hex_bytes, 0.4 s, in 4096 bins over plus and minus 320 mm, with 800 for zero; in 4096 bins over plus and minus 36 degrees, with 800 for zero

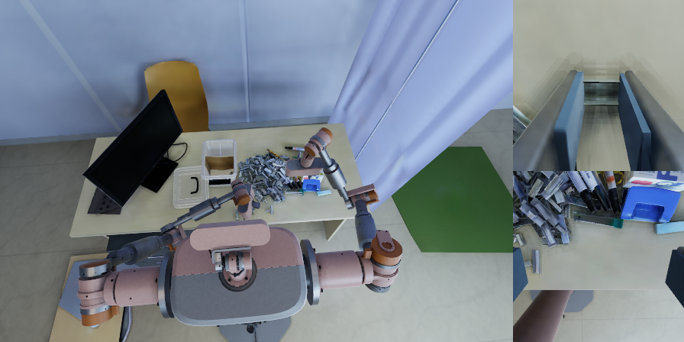R 172 1027 558, 0 98 18, 100 -1 7, 77. L -49 1247 485, 17 99 -1, -13 1 -99, 18. Camera 1261, -2 87 50, 100 2 0

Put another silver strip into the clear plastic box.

80080080080080080000381580676E80A800800FFF
